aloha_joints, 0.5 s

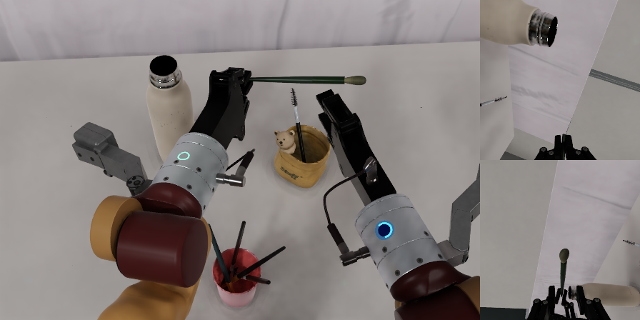R joints 13 10 -25 -121 86 -8 -46, 531 -71 295, 97 22 -11, -6 -20 -98, 26. L joints -27 3 18 -104 -112 -13 48, 601 15 274, 88 -40 -24, 31 12 94, 5. Camera 168 60 782, 53 -5 -85, -9 -100 0
[-0.474, 0.056, 0.311, -1.811, -1.958, -0.219, 0.837, 0.07, 0.227, 0.171, -0.444, -2.119, 1.502, -0.140, -0.799, 0.37]

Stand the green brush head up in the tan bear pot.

[-0.490, 0.101, 0.347, -1.811, -2.001, -0.258, 0.818, 0.00, 0.365, 0.130, -0.458, -1.928, 1.542, -0.153, -0.747, 0.00]
